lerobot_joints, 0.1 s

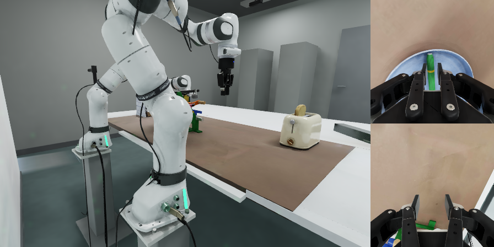R joints -25 -31 30 -129 16 101 76, 403 -311 273, 0 0 -100, -97 -25 0, 45. L joints -13 42 10 -73 -21 103 48, 689 336 42, -19 -23 -95, -63 -71 30, 21. Camera -346 -914 327, 62 75 -22, 77 -64 0
{"right_j1.pos": -25.2, "right_j2.pos": -31.1, "right_j3.pos": 29.8, "right_j4.pos": -129.2, "right_j5.pos": 15.7, "right_j6.pos": 100.5, "right_j7.pos": 75.6, "right_grip.pos": 51, "left_j1.pos": -13.1, "left_j2.pos": 42.3, "left_j3.pos": 10.0, "left_j4.pos": -73.0, "left_j5.pos": -21.1, "left_j6.pos": 102.9, "left_j7.pos": 47.7, "left_grip.pos": 24}

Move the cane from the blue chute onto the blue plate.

{"right_j1.pos": -25.2, "right_j2.pos": -31.1, "right_j3.pos": 29.8, "right_j4.pos": -129.2, "right_j5.pos": 15.7, "right_j6.pos": 100.5, "right_j7.pos": 75.6, "right_grip.pos": 51, "left_j1.pos": -11.8, "left_j2.pos": 41.6, "left_j3.pos": 10.7, "left_j4.pos": -63.5, "left_j5.pos": -20.3, "left_j6.pos": 92.3, "left_j7.pos": 45.5, "left_grip.pos": 25}
